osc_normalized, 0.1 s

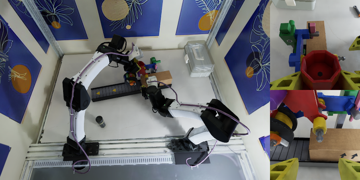R 322 -95 153, 90 17 -39, 19 -98 1, 49. L 407 -39 240, 12 -74 -66, -99 -17 0, 40. Camera -196 -23 941, 53 1 -85, -3 -100 -3

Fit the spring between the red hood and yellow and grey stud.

[0.000, 0.000, 0.000, 0.000, 0.000, 0.000, -0.08, -0.002, 0.011, -0.006, -0.043, -0.004, 0.005, 0.20]
